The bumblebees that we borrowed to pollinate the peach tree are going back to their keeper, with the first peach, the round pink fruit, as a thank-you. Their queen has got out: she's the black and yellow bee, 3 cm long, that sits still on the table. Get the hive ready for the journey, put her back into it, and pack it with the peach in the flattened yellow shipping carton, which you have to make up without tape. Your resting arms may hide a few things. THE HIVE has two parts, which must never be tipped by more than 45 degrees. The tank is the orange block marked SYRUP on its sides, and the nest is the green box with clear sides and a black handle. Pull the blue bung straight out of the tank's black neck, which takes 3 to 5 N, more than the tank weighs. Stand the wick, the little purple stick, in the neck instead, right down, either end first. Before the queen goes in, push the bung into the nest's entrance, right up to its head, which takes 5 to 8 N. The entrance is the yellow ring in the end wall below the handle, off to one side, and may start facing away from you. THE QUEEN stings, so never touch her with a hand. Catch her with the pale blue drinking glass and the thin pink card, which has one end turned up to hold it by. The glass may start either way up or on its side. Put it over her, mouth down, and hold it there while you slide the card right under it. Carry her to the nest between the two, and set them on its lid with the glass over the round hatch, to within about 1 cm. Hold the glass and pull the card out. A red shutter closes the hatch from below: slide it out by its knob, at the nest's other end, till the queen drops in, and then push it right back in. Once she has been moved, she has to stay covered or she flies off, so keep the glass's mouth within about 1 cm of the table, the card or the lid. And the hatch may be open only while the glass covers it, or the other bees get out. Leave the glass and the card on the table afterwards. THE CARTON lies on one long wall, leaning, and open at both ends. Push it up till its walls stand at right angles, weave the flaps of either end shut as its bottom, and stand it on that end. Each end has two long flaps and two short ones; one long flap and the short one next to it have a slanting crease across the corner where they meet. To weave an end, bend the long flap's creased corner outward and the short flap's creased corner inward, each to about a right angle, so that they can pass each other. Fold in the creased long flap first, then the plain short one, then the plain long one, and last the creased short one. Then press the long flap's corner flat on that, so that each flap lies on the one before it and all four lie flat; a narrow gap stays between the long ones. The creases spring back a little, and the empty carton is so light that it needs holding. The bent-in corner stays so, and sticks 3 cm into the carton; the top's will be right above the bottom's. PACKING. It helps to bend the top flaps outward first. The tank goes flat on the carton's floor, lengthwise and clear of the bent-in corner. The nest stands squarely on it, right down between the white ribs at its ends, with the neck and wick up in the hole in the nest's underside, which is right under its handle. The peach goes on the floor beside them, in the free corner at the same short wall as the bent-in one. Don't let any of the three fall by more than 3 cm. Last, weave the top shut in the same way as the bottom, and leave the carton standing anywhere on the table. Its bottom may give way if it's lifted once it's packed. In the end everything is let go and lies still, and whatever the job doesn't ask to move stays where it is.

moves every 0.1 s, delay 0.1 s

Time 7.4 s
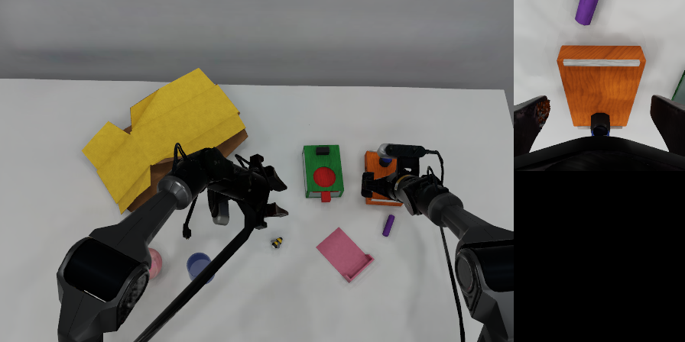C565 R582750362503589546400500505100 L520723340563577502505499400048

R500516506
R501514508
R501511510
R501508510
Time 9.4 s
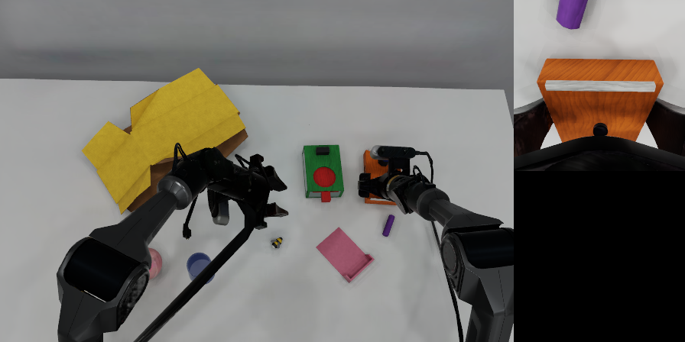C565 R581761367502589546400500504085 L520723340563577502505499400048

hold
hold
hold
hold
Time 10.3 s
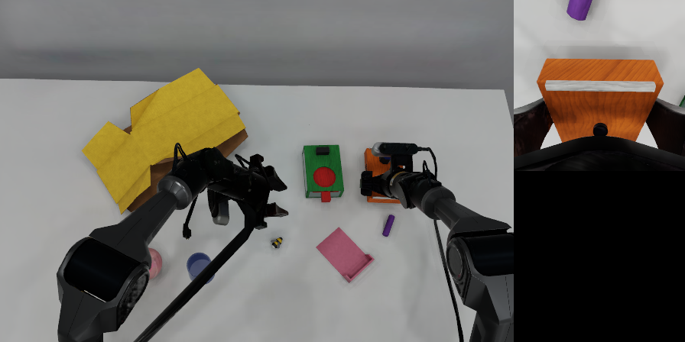C565 R579753365499589545400501497085 L520723340563577502505499400048

R471474482501475500490
R470476481501475500490
R469476482501474500490
R468477482502474500490
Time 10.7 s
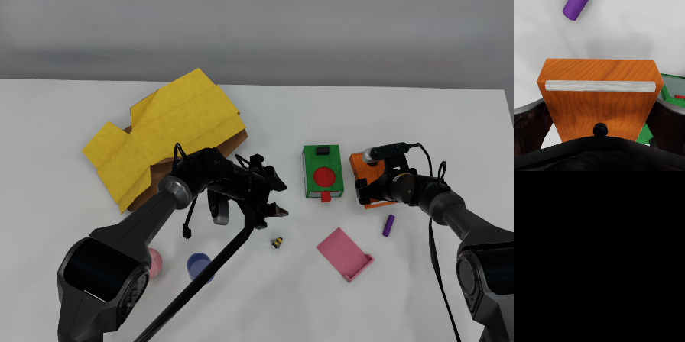C565 R572747360487590542404500470085 L520723340563577502505499400048

R469479482502474500490
R469483481501475501490
R469485480501475501490
R469489479501475501490
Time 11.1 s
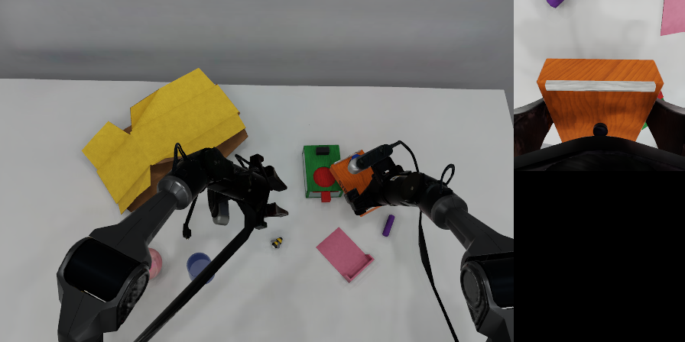C565 R563742355476589538416500445085 L520723340563577502505499400048

R469492479501474501490
R469495480501474501490
R468497479500474501490
R468500479500475501490
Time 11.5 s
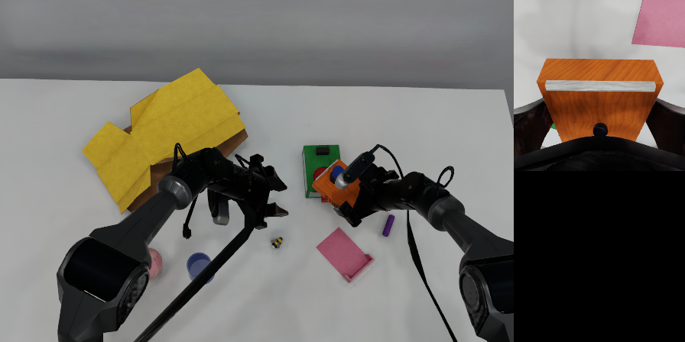C565 R556742350467589531432501426085 L520723340563577502505499400048

R468504479500475501490
R469506481500476501490
R472506483500479502490
R476505485499483502490
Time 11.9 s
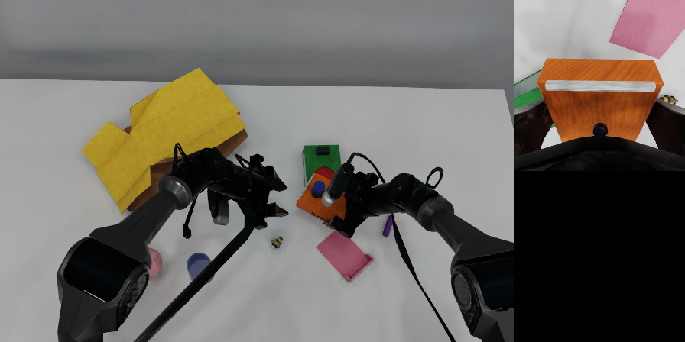C565 R547744344460589521457502410085 L520723340563577502505499400048

R483502489499489502490
R485501491499491502490
R486500491499491502490
R485500491499491502490
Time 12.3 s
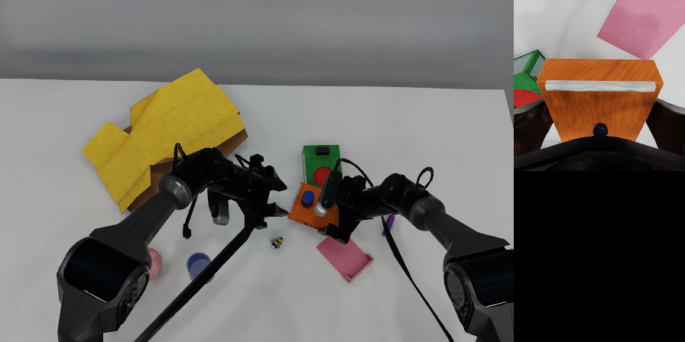C565 R544745342458589517466502406085 L520723340563577502505499400048

R485500490499491502490
R485501490499492502490
R486501490499492502490
R487500491499493502490
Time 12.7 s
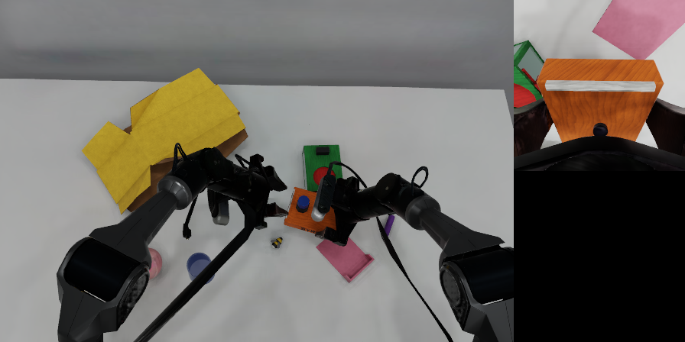C565 R542746340457589514474502403085 L520723340563577502505499400048

R489499493498495502490
R491498495498497502490
R492498495498498502490
R493498495
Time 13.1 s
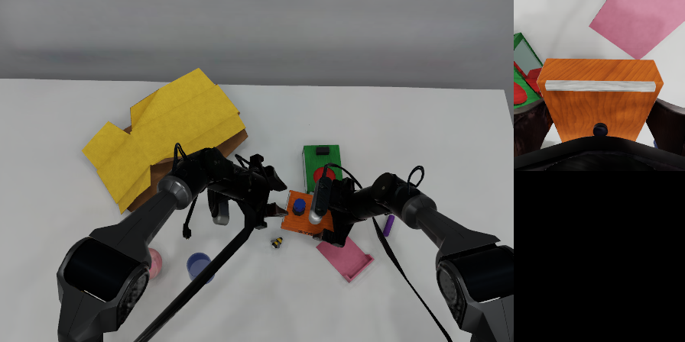C565 R540746340457589512478502402085 L520723340563577502505499400048

R494498494
R494498494
R495498495
R496499497
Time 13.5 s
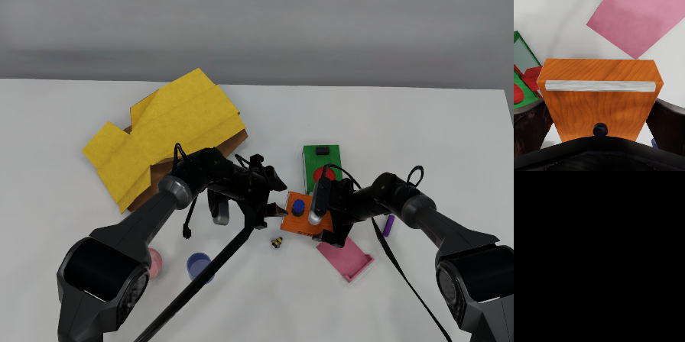C565 R540746339456589510479501402085 L520723340563577502505499400048

R498499499
hold
hold
hold
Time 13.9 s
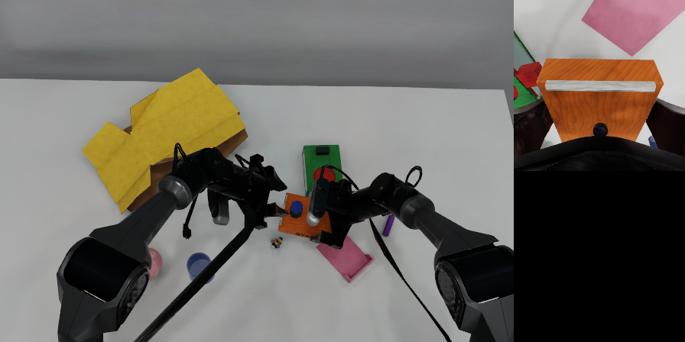C565 R539746338455589509479500402085 L520723340563577502505499400048

L507508501
L513514501
L516518501
L515516500
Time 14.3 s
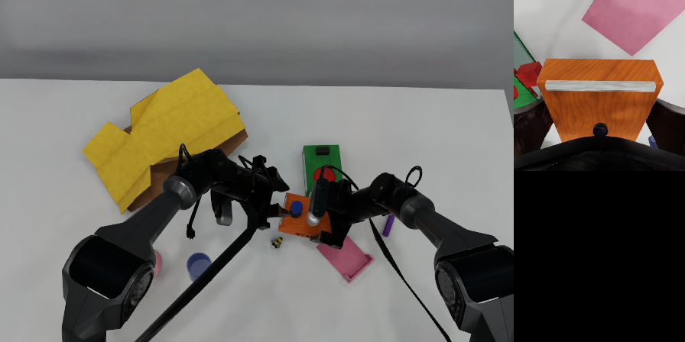C565 R539746338455589509480500402085 L522726341563577502505499400048

L512512501
L510509502
L508507502
L507506501
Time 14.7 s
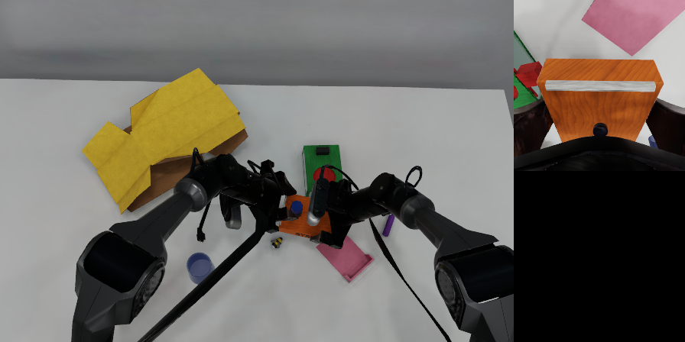C565 R539746338455589509480500402085 L526731341563578502505499400048

L507506500
L505504500
L505504500
L505504501
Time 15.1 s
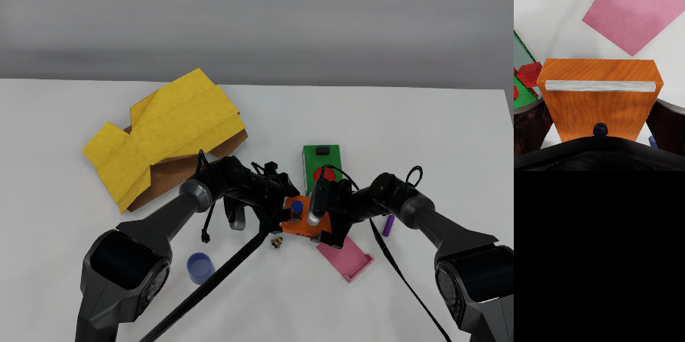C565 R539746338455589510479500402085 L527733341563578502506498400048

L504503501
L503502500
hold
hold
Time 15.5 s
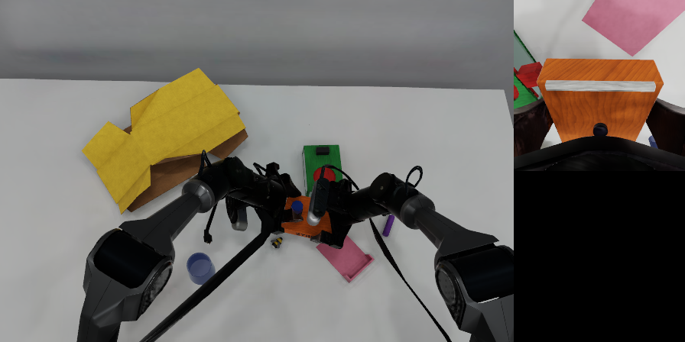C565 R539746338455589510479500402085 L528734341563577502506499400048

L501500500500501499460
L501500500500501499460
L500500500500501499467
L500500500500500500478
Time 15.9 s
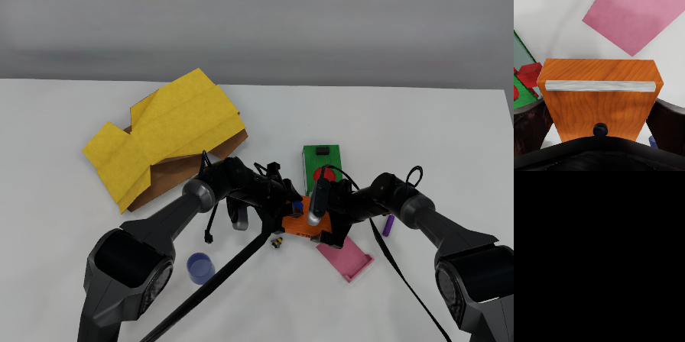C565 R539746338455589510479500402085 L529734341564577503505499400024

L499500500500500500478
L499500500500500500478
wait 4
R499502499 L500496500
R499504499 L499492500
R499503500 L499493500
R499505500 L500490500
R500507499 L500487500
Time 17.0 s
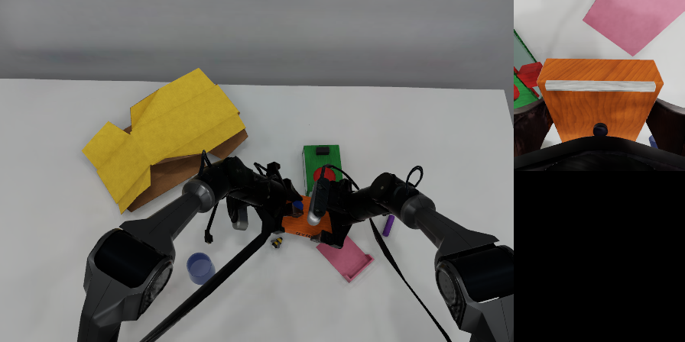C565 R539746338455589510479500402085 L528734341564577503505499400024

R500507499 L500486500
R500509499 L500484500
R501511499 L501482499
R502512499 L501481499
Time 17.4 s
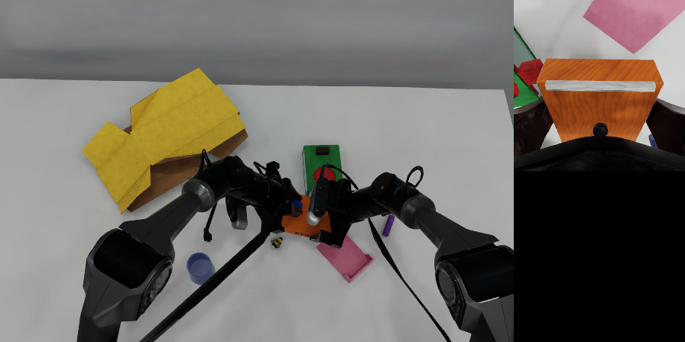C565 R538746339454588510480501402085 L528733341563578503505499400024

R502512499 L502481499
R503512498 L503482499
R504512498 L503482499
R504512498 L503482499
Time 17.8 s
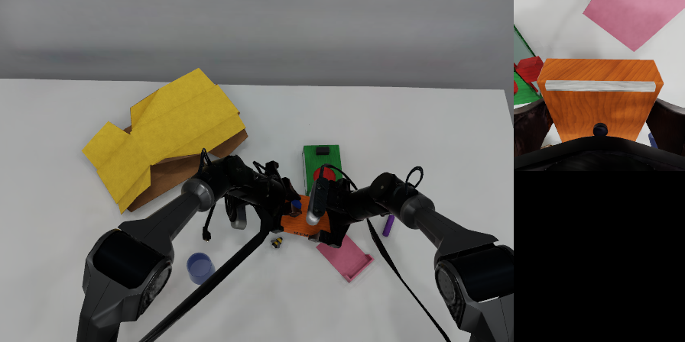C565 R537746339453588510480501402085 L528733341562578502506499400024

R504512498 L503483499
R503511497 L503482499
R503508498 L503484500
R502504499 L502490500
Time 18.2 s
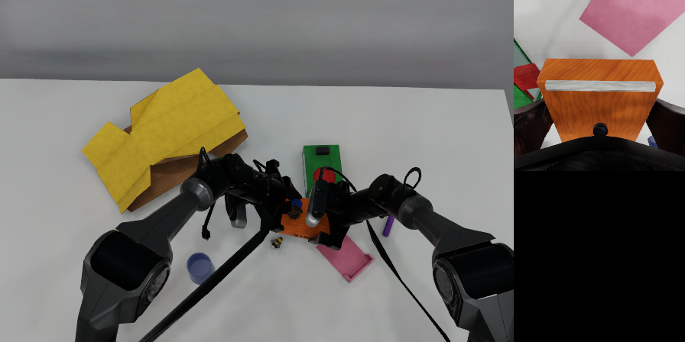C565 R538749338454589509479499402085 L528729342563577503505499400024

R500495502 L500504498
R498493502 L499511497
R498493502 L499510498
R498493502 L499510498
R498494502 L499509498
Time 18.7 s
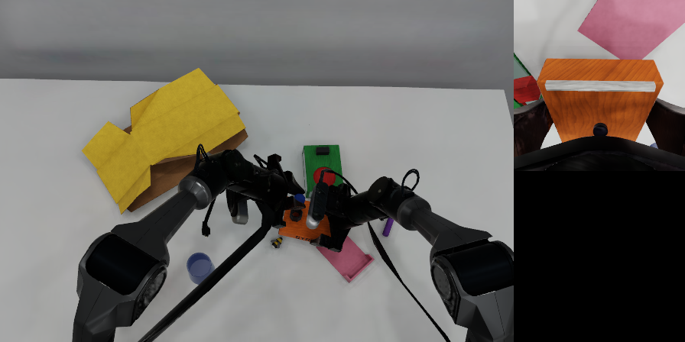C565 R539751338456589509479499402085 L529726342565576504505501400024

R498495502 L499506499
R499496501 L500503500
R499498500
hold
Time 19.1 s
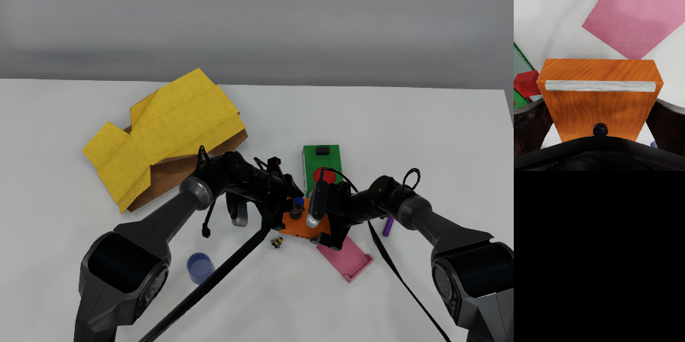C565 R539749338455589510479501402085 L529728341564577502505499400024

hold
hold
L487491501501501500490
L475483500502502500490
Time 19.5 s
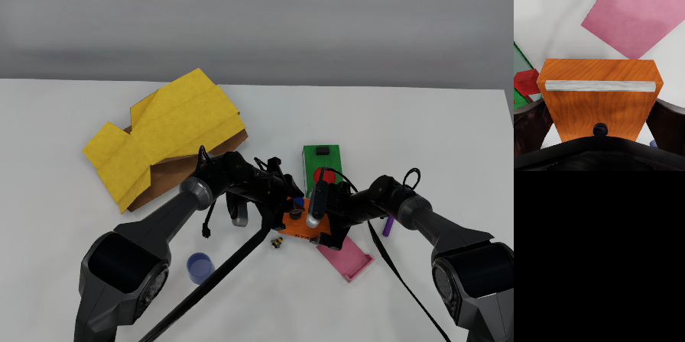C565 R539749338455589510480500402085 L529728341564577502505499400024

L466476501503503500490
R512497500500502500490 L470478503508507501490
R524494501500504500490 L478485504512510501490
R532483503500510500490 L487494503515514502490
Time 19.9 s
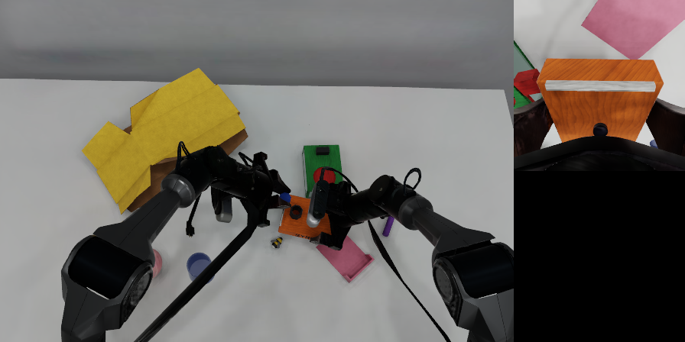C565 R540748338455589510478500402085 L521723342564577503502503400024

R533475504500516500490 L492499502516516502490
R525476502500515500490 L494499503513513501490
R523482504499518500490 L495499505515513501490
R524489506499521500490 L495499506516514500490
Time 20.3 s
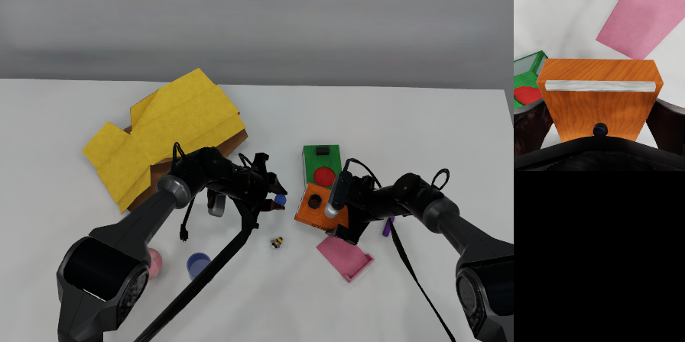C565 R548740340456588517465501406085 L519724341563578503484516403024

R526496509499525500490 L495500508519516500490
R527501512500526499490 L496500509520516500490
R527505515501527499490 L496500509520516500490
R527507516501527499490 L496501509520516501490
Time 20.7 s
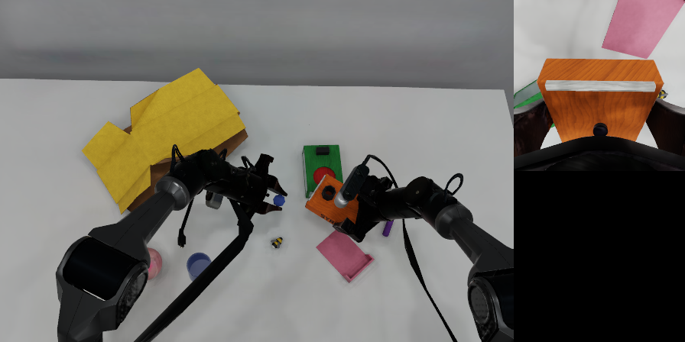C565 R555738342462589526441498419085 L518725342563577505465535413024

R527508515501527499490 L495502509520517501490
R527508516502527499490 L495502509519517501490
R527509516502527499490 L495504508519517501490
R527509516502527498490 L495505508519516501490
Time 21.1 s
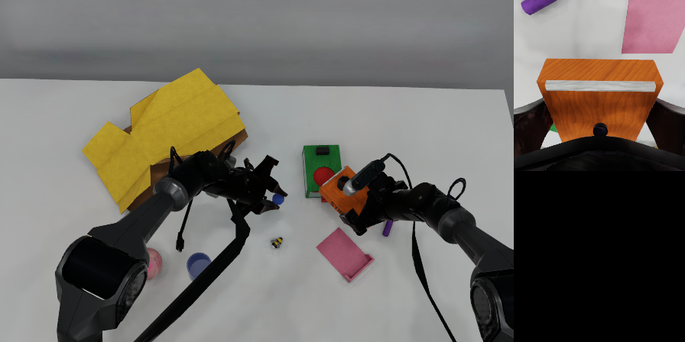C565 R561740346469589534423498436085 L518726342564576507450549428024

R527509515501528498490 L495505508519516501490
R528511515501527498490 L495505509519516501490
R527513514501527499490 L495505509519517501490
R525513514501526499490 L495505509519517501490
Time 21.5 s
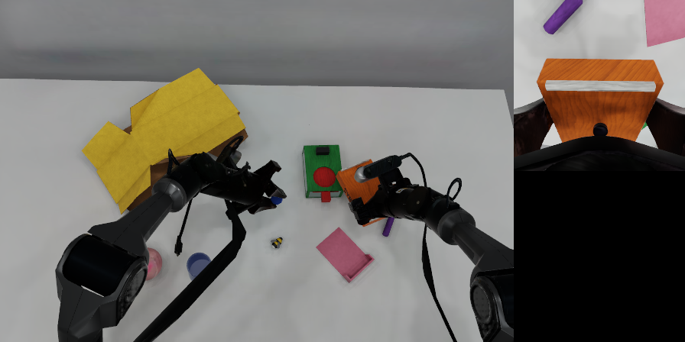C565 R569742350483589542406499465085 L518728344566575509436561453024

R524511514502525499490 L495505508520517501490
R522509515503523499490 L495504508520516501490
R520508518504523499490 L495505508519516501490
R518507519504523500490 L495505509519516501490
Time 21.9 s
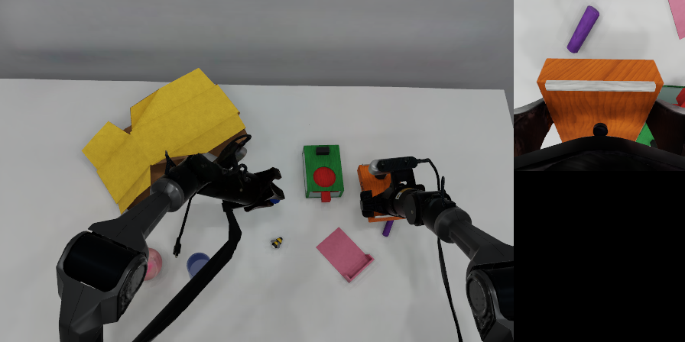C565 R577745352496591542401501490085 L517730344567573510430567477024

R517507519504523500490 L495505508519517501490
R518508517502523501490 L495504508519517501490
R519510514501523501490 L495504508519517501490
R519511513501523500490 L495504508519517501490
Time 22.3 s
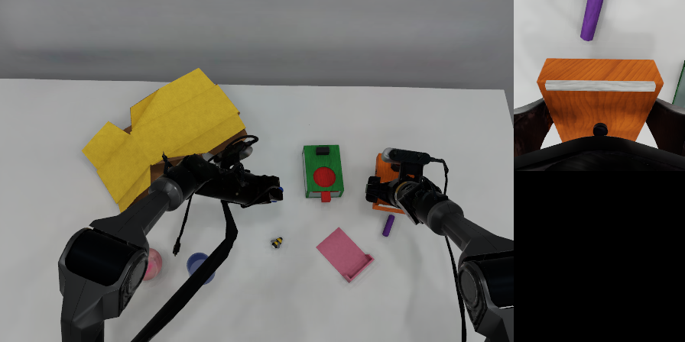C565 R584747358511589544402501521085 L516732346569572511427568508024

R519512512500523500490 L496504507519517501490
R519512512500524500490 L496503507519517501490
R519512511500523500490 L497502507519517500490
R519512510500523500490 L497502506519518500490
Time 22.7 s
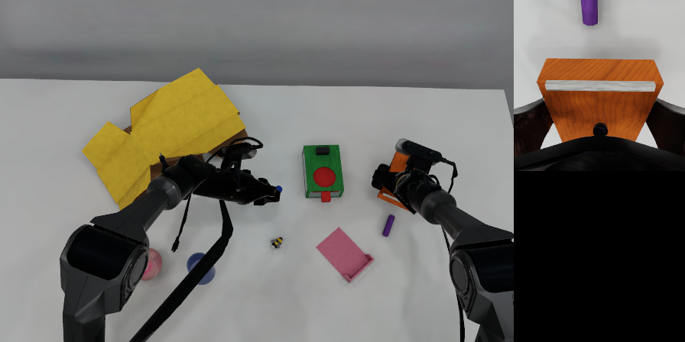C565 R590749361522589541411501545085 L515735347569571512430563532024

R519513510500523500490 L497501506519518500490
R520514510499523500490 L498500506519518500490
R515518506499516500490 L498499507517516499490
R511520502499509500490 L498499506515514499490
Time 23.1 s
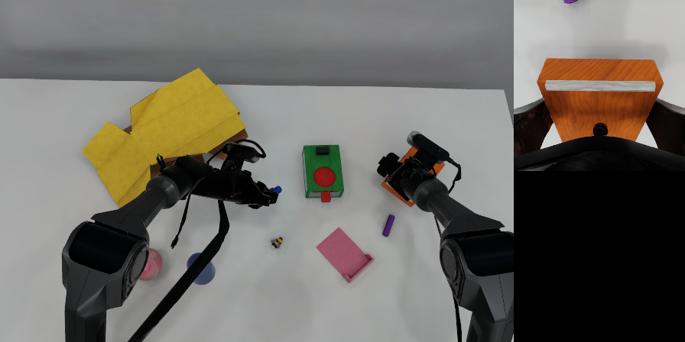C565 R595752365531588535425500566085 L514737348571570512437554556024

R506521499499505500490 L498498505512511499490
R505519500 L498497505509509499490
R504512502 L499498505511511499490
R503507502 L498499505515514499490
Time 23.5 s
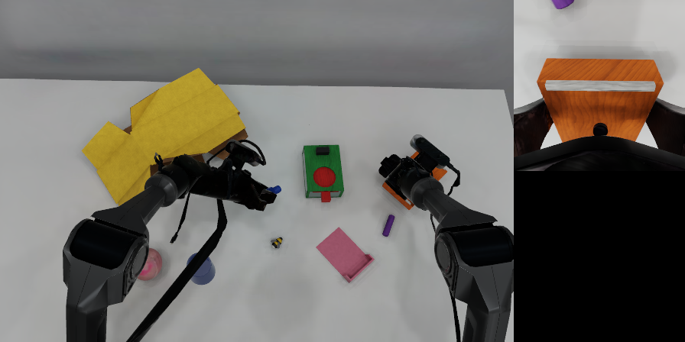C565 R596757365533589532430501571085 L514738349572568512445546570024

R502507502 L498500505516516500490
R502510502 L498499505515515499490
R502513502 L498498505513513499490
R501512502 L498497504509509499490
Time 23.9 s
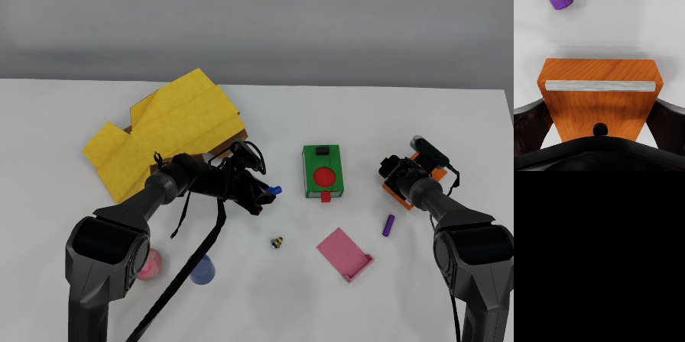C565 R597758365534589531431501572085 L513740350573567510457534584024

R501508502 L499496503505505499490
R501506502 L499496503502502498490
R501504502 L499496502
R501505502 L499496502
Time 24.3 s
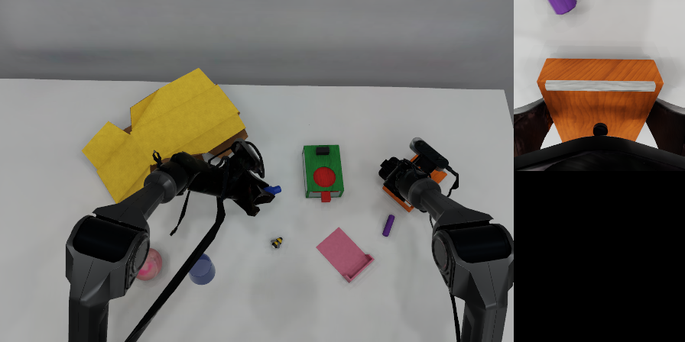C565 R597759364535589531431502572085 L513740350574567510461529587024

R500505502 L499495502
R500504502 L499495502
R500503501 L500497501
L500498501
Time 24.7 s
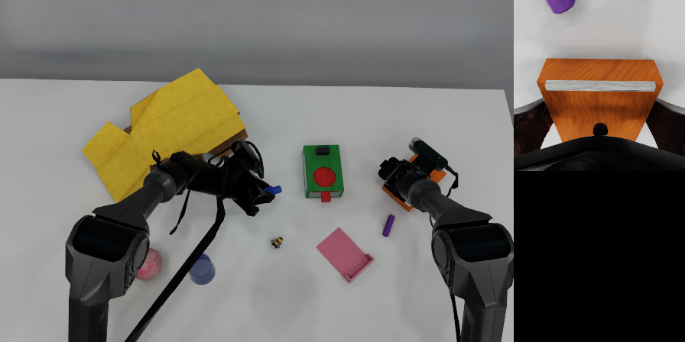C565 R597760365534589531430502571085 L513739350575566509463529588024

hold
hold
hold
hold
R500500500500500500515
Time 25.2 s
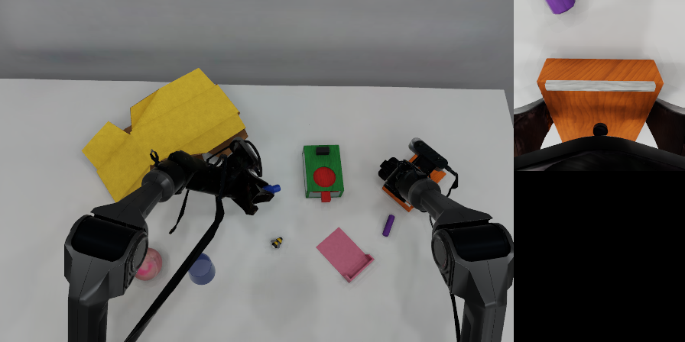C565 R597761365534589532430502571085 L513739351575566510463530588024

R500500500500500500515
R500500500500500500513
hold
R500501498
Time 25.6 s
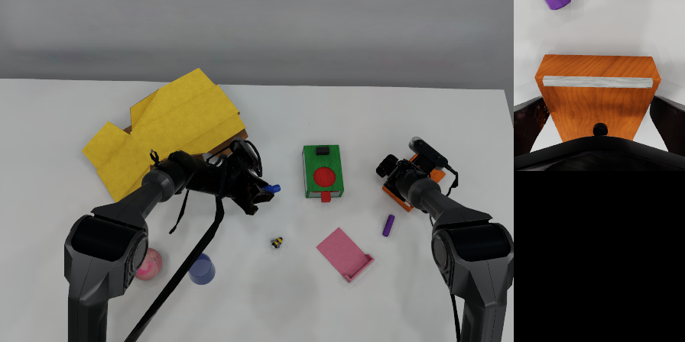C565 R597760366534588532429502571099 L513739351575566510463530588024

R500501498
R500501498
R500501498
R495488493
R490475488
R480468487499496500500
R473468489498493500500
R465476492497487500500
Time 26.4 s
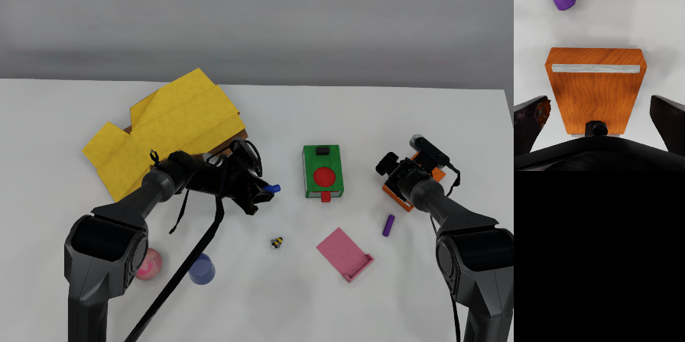C565 R594753364533588534428500570099 L513739351575566510463530588024

R460482494496482500500
R471490495496486500500
R469492497496485500500
R464491499496483500500
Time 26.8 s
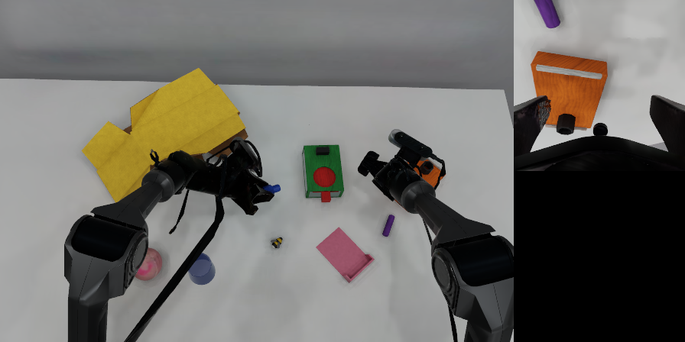C565 R583747363526589537417501556099 L513739351575566510463530588024

R472491500498486500500
R467490501498485500500
R462491502498483501500
R456494502497479501500
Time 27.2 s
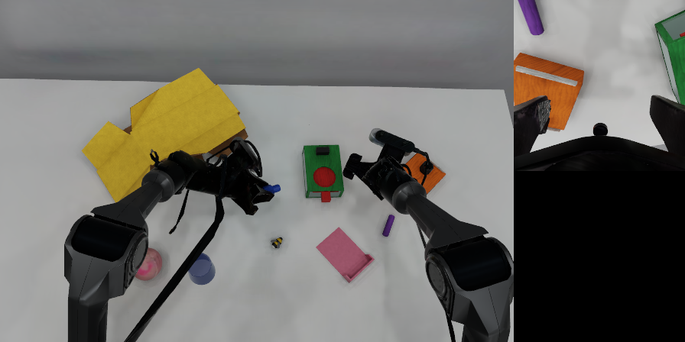C565 R573745364520590538409502542099 L513739351575566510463530588024

R453497502497477501500
R454502501497478501500
R460506500496481500500
R467509499496484500500
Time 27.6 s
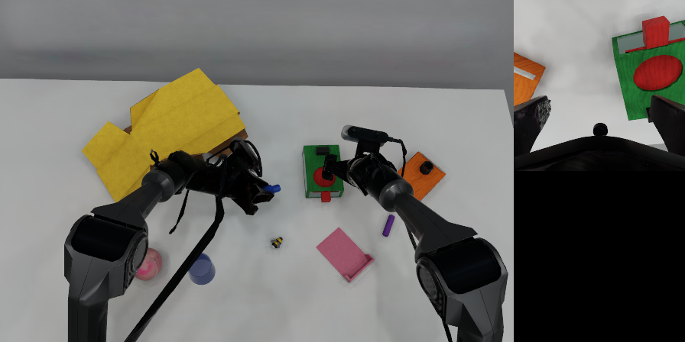C565 R558744366508591540401501516099 L513739351575566510463530588024

R479508498497490500500
R483507498497492500500
R484507498497493500500
R483506498498493500500
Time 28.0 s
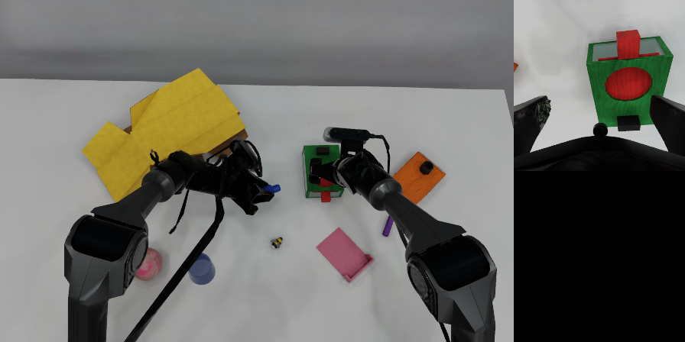C565 R553745366504592539400501507099 L513739351575566510463530588024

R484506497498494500500
R486506497498494500500
R487506498498494500500
R488505498498495500500
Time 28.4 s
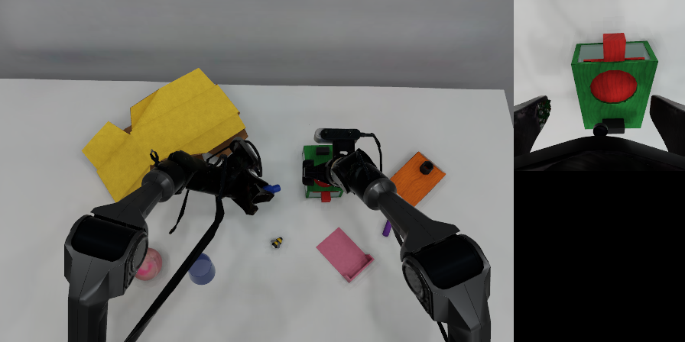C565 R549746366501592539400501500099 L513739351575566510463530588024

R488505498498495500500
R490505498498496500500
R493505497497498500500
R495505497
